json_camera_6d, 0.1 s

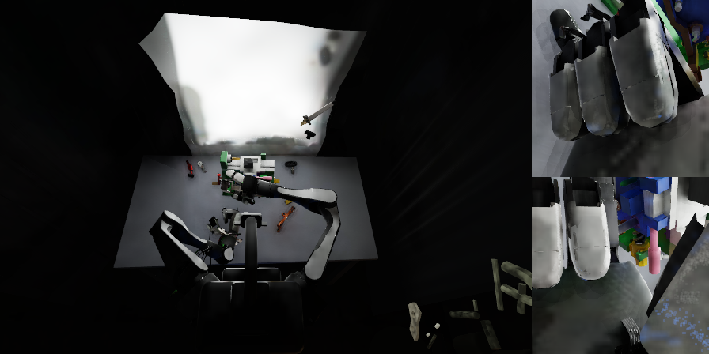R -154 18 1271, -44 -67 60, -22 -56 -80, 84, tips 34 130 71, 39 18 79, 26 76 4, 40 74 -8, 53 73 -26. L -233 192 1349, -61 4 79, 60 -64 49, 88, tips 30 -132 73, 32 -18 78, 20 -73 12, 33 -72 -2, 47 -71 -16. Camera 1301, 2 -51 -86
{"right": {"position": [-0.154, 0.018, 1.271], "rotation": [-0.871, 0.481, -0.097, -0.223, -0.564, -0.795], "gripper": 0.084, "thumb": [0.034, 0.130, 0.071], "index": [0.039, 0.018, 0.079], "middle": [0.026, 0.076, 0.004], "ring": [0.040, 0.074, -0.008], "little": [0.053, 0.073, -0.026]}, "left": {"position": [-0.233, 0.192, 1.349], "rotation": [-0.525, -0.769, -0.363, 0.595, -0.638, 0.489], "gripper": 0.088, "thumb": [0.030, -0.132, 0.073], "index": [0.032, -0.018, 0.078], "middle": [0.020, -0.073, 0.012], "ring": [0.033, -0.072, -0.002], "little": [0.047, -0.071, -0.016]}}

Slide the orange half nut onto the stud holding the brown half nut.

{"right": {"position": [-0.150, 0.033, 1.260], "rotation": [-0.800, 0.593, -0.090, -0.254, -0.472, -0.844], "gripper": 0.076, "thumb": [0.035, 0.128, 0.071], "index": [0.040, 0.020, 0.079], "middle": [0.026, 0.076, 0.004], "ring": [0.040, 0.074, -0.008], "little": [0.053, 0.073, -0.026]}, "left": {"position": [-0.236, 0.191, 1.351], "rotation": [-0.519, -0.770, -0.372, 0.597, -0.637, 0.487], "gripper": 0.094, "thumb": [0.030, -0.132, 0.073], "index": [0.032, -0.019, 0.078], "middle": [0.020, -0.073, 0.012], "ring": [0.033, -0.072, -0.002], "little": [0.047, -0.071, -0.016]}}
